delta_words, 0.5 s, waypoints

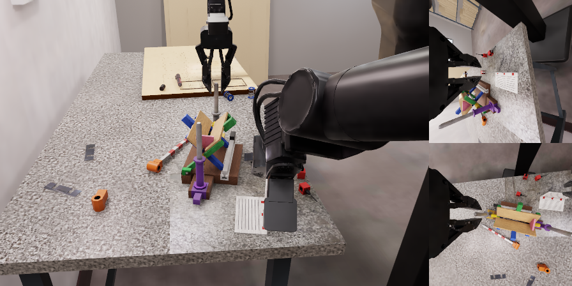R 5 330 909, 0 100 0, -100 0 -3, 25. L 113 397 600, 7 71 71, -100 0 9, 25. Camera 499, 0 48 88, 100 0 0

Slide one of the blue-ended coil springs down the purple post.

R up 35 near 1 tipaway 0 open 1 L right 0 tipaway 0 open 1
